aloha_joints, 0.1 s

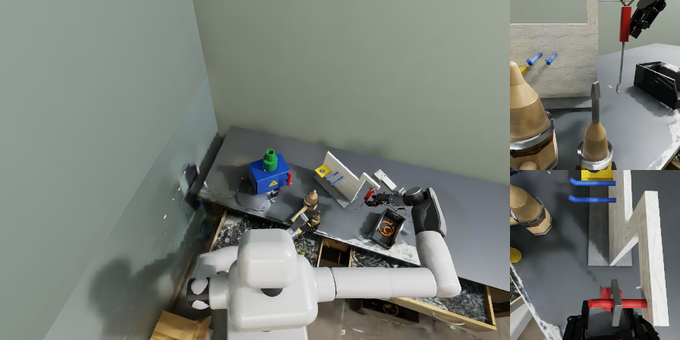R joints 37 99 -49 -82 53 29 55, 399 -524 193, 43 27 -86, 53 -85 0, 43. L joints -31 6 83 -79 -37 6 14, 365 -269 46, 47 -82 -31, -87 -50 0, 35. Camera -161 42 1340, 56 -2 -83, -6 -100 -2
[-0.549, 0.105, 1.450, -1.383, -0.646, 0.107, 0.244, 0.50, 0.643, 1.729, -0.848, -1.436, 0.930, 0.504, 0.957, 0.60]

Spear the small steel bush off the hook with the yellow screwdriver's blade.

[-0.549, 0.105, 1.450, -1.383, -0.646, 0.107, 0.244, 0.00, 0.645, 1.813, -0.888, -1.442, 0.973, 0.445, 0.989, 0.94]
